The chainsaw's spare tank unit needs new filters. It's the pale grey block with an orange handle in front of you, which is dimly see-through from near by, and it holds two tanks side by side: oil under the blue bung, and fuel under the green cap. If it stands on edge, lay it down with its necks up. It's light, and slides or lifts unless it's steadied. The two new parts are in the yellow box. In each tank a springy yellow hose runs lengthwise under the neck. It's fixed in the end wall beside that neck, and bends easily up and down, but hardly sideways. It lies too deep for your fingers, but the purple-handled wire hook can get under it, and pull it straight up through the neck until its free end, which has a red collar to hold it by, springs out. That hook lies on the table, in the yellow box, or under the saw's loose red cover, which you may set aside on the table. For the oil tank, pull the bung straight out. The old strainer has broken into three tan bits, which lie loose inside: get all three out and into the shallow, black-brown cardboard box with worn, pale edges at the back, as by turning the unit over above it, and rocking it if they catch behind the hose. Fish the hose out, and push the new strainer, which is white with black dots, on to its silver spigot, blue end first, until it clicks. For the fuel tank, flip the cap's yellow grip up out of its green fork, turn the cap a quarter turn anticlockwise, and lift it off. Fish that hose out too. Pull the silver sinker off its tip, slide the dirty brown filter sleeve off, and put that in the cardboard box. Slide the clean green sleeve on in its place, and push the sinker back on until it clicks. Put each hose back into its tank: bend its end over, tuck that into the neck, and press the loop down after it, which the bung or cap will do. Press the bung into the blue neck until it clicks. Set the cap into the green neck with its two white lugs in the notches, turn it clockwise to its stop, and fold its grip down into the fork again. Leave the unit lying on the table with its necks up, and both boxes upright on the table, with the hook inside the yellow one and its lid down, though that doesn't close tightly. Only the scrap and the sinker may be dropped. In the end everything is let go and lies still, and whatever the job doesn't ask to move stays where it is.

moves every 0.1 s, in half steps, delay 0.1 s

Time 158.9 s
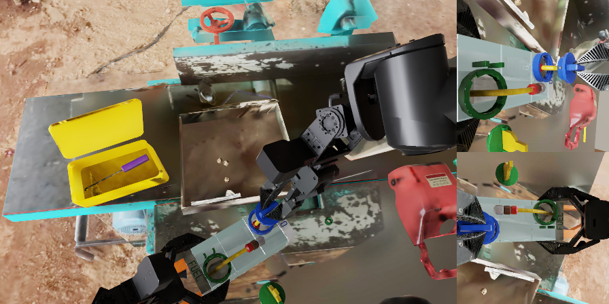C561 R517659304463590479450500586011e617569306 L498683288575550544550500414086e429637177

R496512499
R495516496
R498518495
R498518495
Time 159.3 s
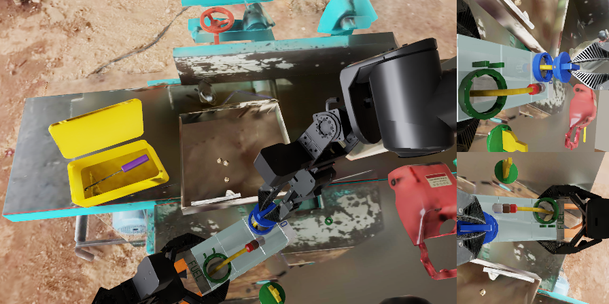C561 R516661303462590479450499586011e616570307 L498683288575550544550500414086e429637177

R497518497
R497516497
R499514497
R500514500
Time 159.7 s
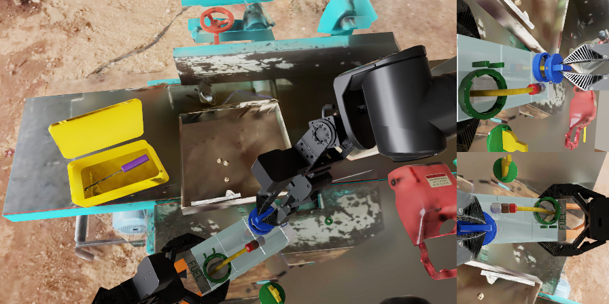C561 R516664303462590479450500586011e615570308 L498683288575550544550500414086e429637177

R500512500
R500510500
R504508500
R504506500
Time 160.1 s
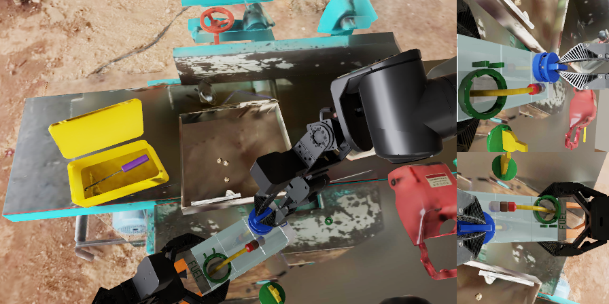C561 R515666303462590479449499586011e614571308 L498683288575550544550500414086e429637177

R506506500
R506506500
R506504500
R507504498
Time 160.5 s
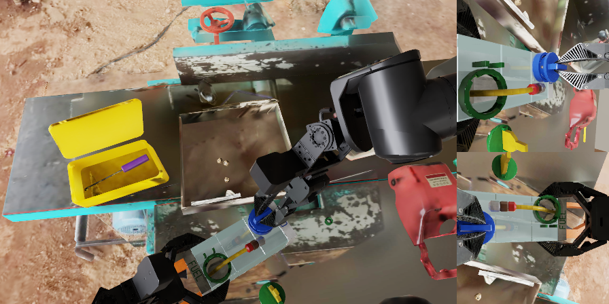C561 R515666303462590479449499586011e614571308 L498683288575550544550500414086e429637177

R507504498
R506504500
R506504500
R507504498
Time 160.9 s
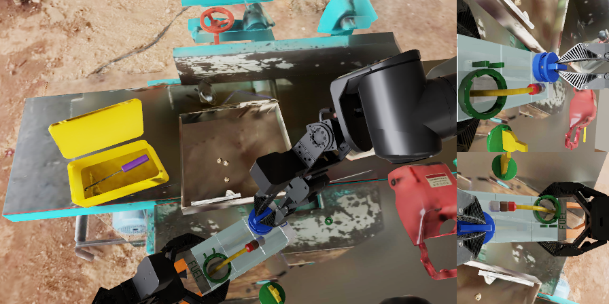C561 R515666303462590479449499586011e614571308 L498683288575550544550500414086e429637177

R507504498
R504506500
R504508500
R504512500
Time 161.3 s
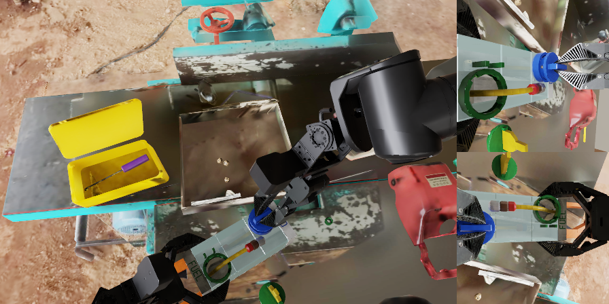C561 R515666303462590479449499586011e614571308 L498683288575550544550500414086e429637177

R504514500
R504514500
R504512500
R504506501
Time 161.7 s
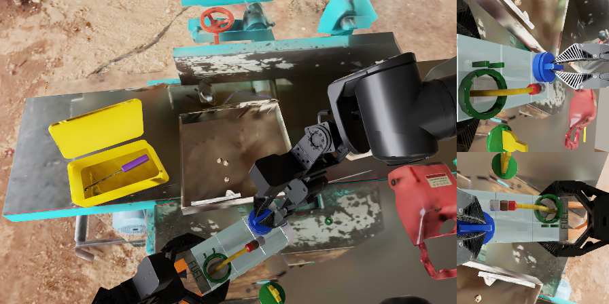C561 R515668303462590479449499586011e614572309 L498683288575550544550500414086e429637177

R504500500
hold
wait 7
R504500501499502497519 L500500500500500500514
R504500501499502497519 L500500500500500500509
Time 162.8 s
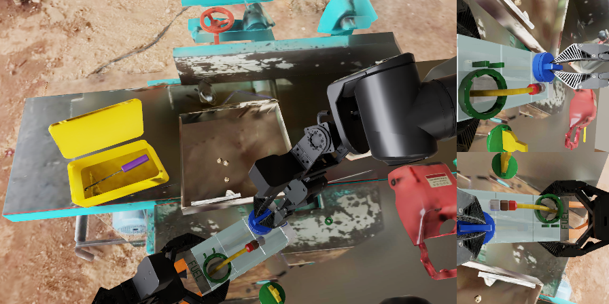C561 R515668303462590479449499586011e613572309 L498683288575550544550500414086e429637177

R502500501501500498517 L500500500500500500508
R498498499502500501507 L499496502502500501505
R498496499 L499496502
R499496497 L501496503
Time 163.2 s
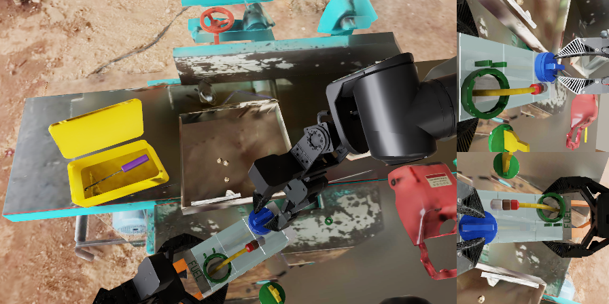C561 R515668303463591479450500587029e613572309 L498684287575550543550500414094e429637177

L501496503
L501496503
L501496503
L501496503
L501496503
L499496502
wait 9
R506484502 L494484498497500503500
R512468507 L490470494495500507500
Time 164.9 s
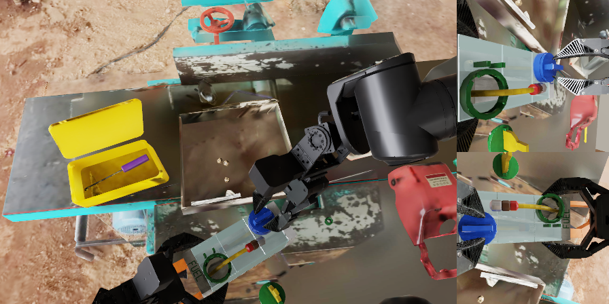C561 R516667303463590479450500587029e615572308 L498683287575551543550500414094e428636177

R520454510492500514500 L483446493496500511500
R527448508485500526500 L480434490494502515500
R533464504480504535500 L491428494490502524500
R528478500477506541500 L504430500485502533500
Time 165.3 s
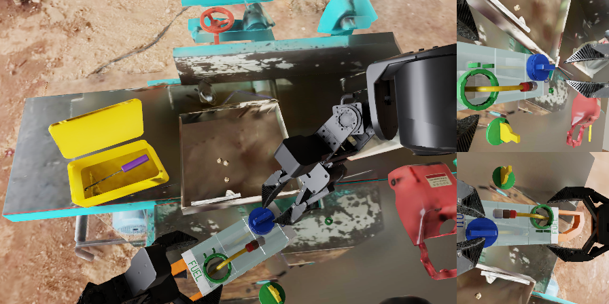C561 R519658303452583471448499585029e626574300 L494674285569560540551499414094e424633182

R534490496473506541500 L531440508481504538500
R534492496471506540500 L543454517482504540500
R534492496472504538500 L550456515485508539500
R524502499483504521500 L533472515492504527500
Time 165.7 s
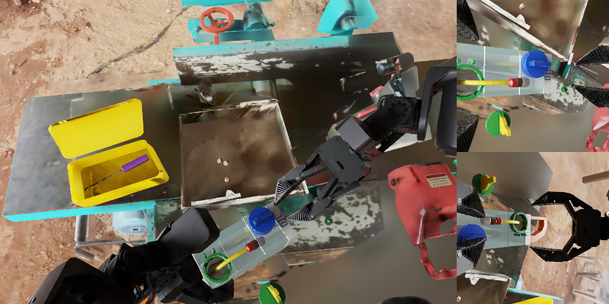C561 R523652301429557459449498586029e637581288 L500665285552581528550498414094e424629209

R524504499483504521500 L520476514483498536500e492334671
R517492494483500528500 L523470513481498542500e516318676
R523508496481502520500 L523464511478498545500e540312675
R511508494490500509500 L509464510483498538500e537346635
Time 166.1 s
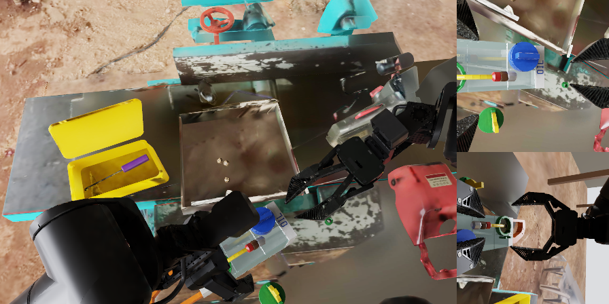C561 R527649301419537454450498586029e638583286 L506665286544587522549498413094e423615229

R508512497 L495466513490496530500e530384592
R503506499 L487476516496496520500e519428550
R501504498 L488494515501498509500
L495504502
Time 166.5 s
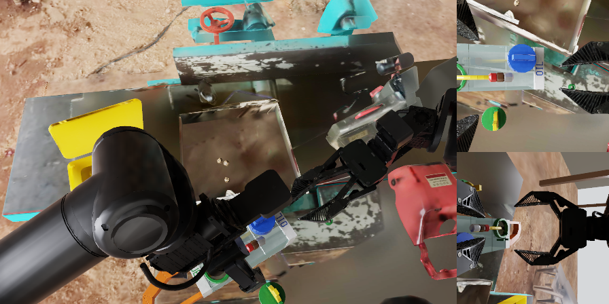C561 R528650300419534453450499586029e638583287 L507660287530594517550500413094e428598243

hold
hold
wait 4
L503510499500500500460
L504520500500500500460
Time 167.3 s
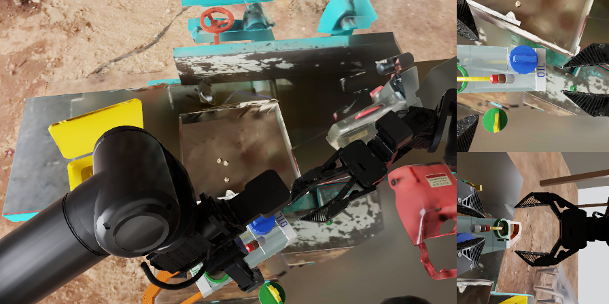C561 R528650300419534453450500586029e638584287 L506661288529594517550500414092e428598244

L509534499498500499460
L512542496498502499460e495496496
L512538496498502499470e490482498
L500530500501500503480
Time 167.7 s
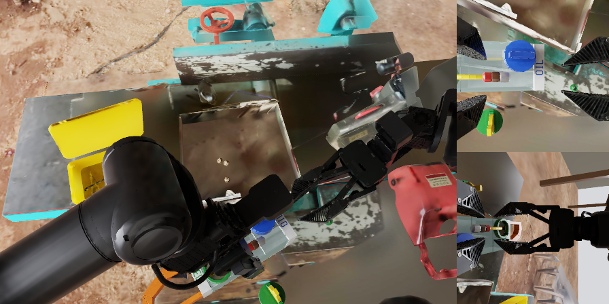C561 R528650300419534453450500586029e638584288 L509667288530594517550499414045e428599243

L501522503502500501490
L503518499e495480502
L503510497e495474502
L494504500
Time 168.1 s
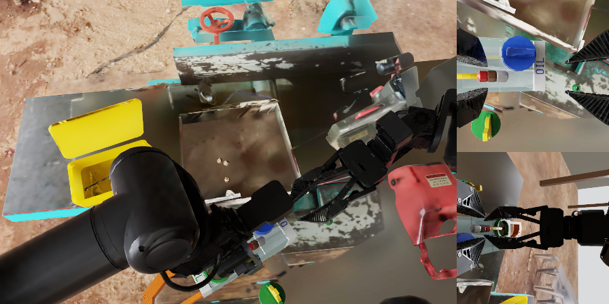C561 R528650300419534453450500586029e638584288 L509671289530594518550500414031e427597243

hold
hold
hold
L498500499500500500469
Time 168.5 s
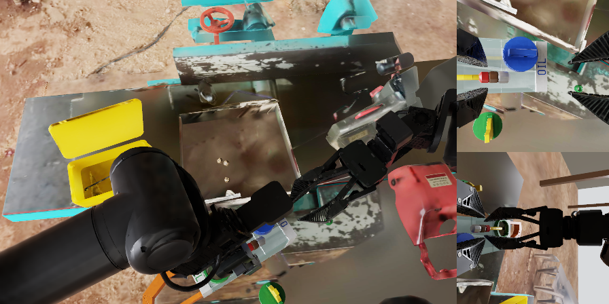C561 R528650300419534453450500586029e638584288 L509671289530594517550500413031e427596244

L500500500500500500469
L500500500500500500478
L500500500500500500485
L500500500500500500485
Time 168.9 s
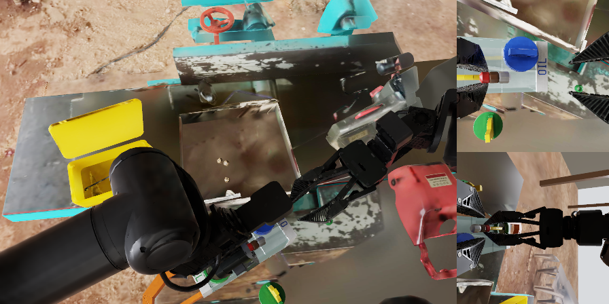C561 R528650300419534453450500586029e637583288 L509671289530594517550500413015e426596242

L500500500500500500485
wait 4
R491498496 L498492499506500490490
R482498491497500501500 L494486498511500478490
R471490482496500505500 L489478496521500463490
R465488475496500505500 L486476492527498455490
R462486472496498505500 L481476482525498452490
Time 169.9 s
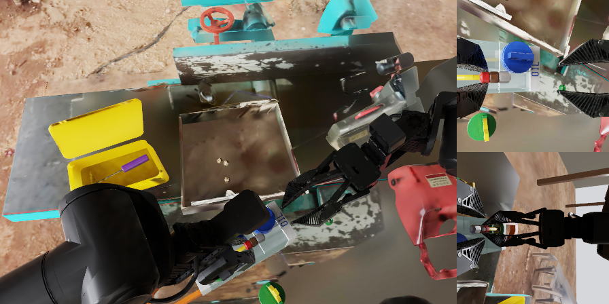C561 R523649298418532453450500587029e636583289 L508667289548583528550501413015e416599227

R461486474496498505500 L483480478525500452490
R461488474498500506500 L481486477525498454490
R462492472498500506500 L479492477523498453490
R462502472 L477496478522498451490
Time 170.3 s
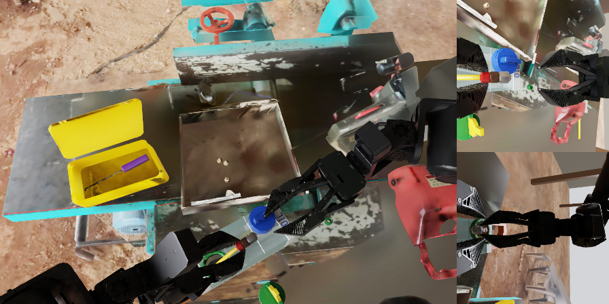C561 R515647293417528453451500587029e633583293 L505661288573554543549502413015e406604197

R463512474 L475500477522498451490
R470512477 L478506480515498461490
R478512480 L483510483509500471490
R489506489 L493510491505500487490
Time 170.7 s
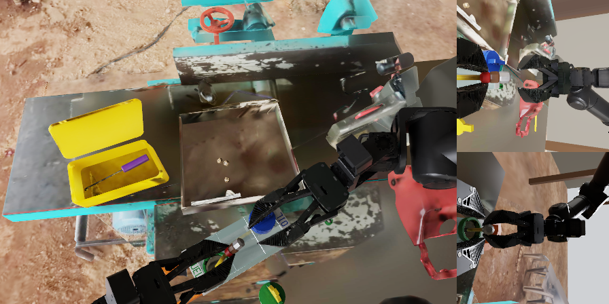C561 R509649289417528452450500587029e629584297 L501657285585521549550501413015e408609184

R498502495 L500512496
L501506496
L501506496
L501506496
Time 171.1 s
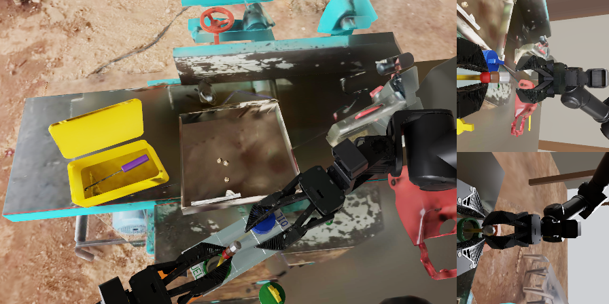C561 R508650288417528452450500587029e628584298 L500658284585517549550501413015e408611184

L501506496
L501504496
L501504496
L501504498
L501504498
L501504498
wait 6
R494502498
R489502496497498501500
R483506493497498503500
R480510492499500504500
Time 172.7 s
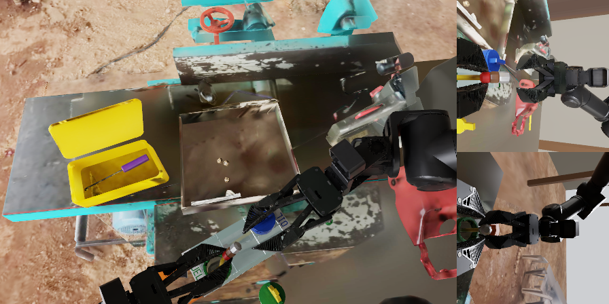C561 R506650287417526451449501586029e627584300 L500659284585518549550500413015e408611183

R478510489497500503500
R478508489496498505500
R481506494
R485508494
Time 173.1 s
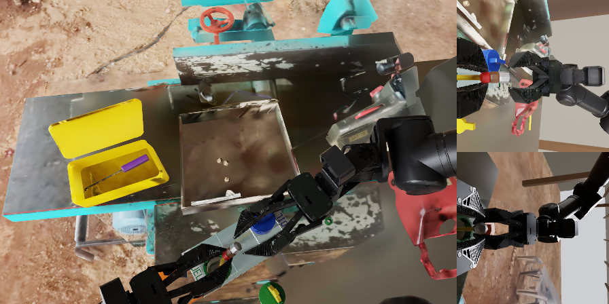C561 R502651285416523450449501586029e622586303 L500659284585518549550500413015e408611183

R490502498
R496500500
R497498503
R497498503
